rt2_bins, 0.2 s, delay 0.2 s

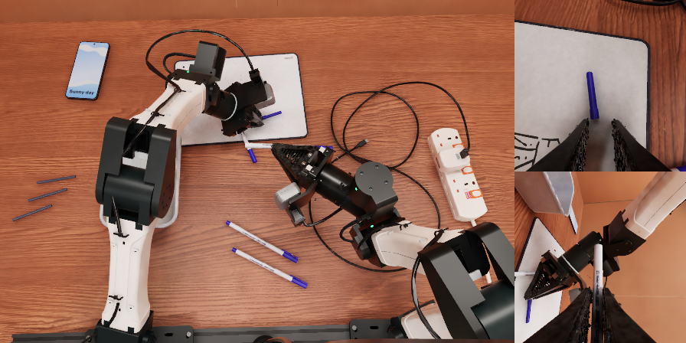R 322 -22 175, 60 80 -5, 7 1 100, 8. L 469 12 19, 8 -66 -75, -99 -16 4, 19. Camera 7 24 905, 35 -1 -93, -3 -100 0

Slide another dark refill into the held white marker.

0 128 128 128 128 128 128 250 123 143 144 130 127 131 204
